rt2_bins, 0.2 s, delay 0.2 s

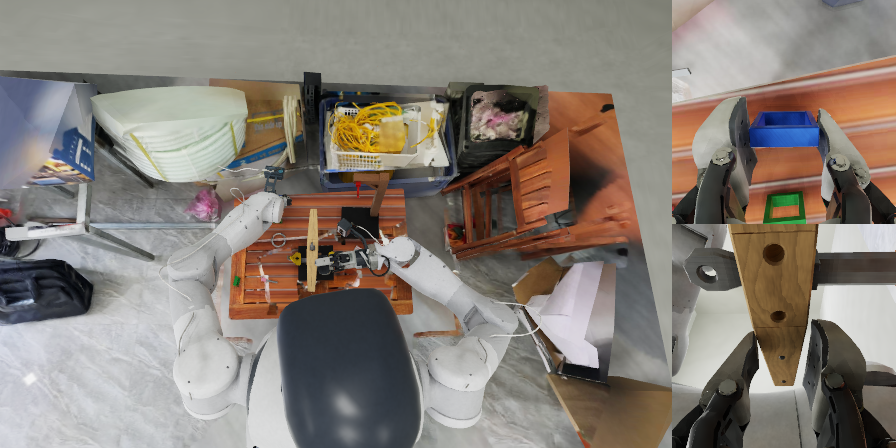R 294 60 229, -16 99 0, 0 0 -100, 31. L 576 220 34, 50 -4 -87, -9 -100 0, 42. Camera 73 3 1325, 30 1 -95, 4 -100 0

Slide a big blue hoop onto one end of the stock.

0 128 128 128 128 128 128 228 127 121 144 101 130 131 208
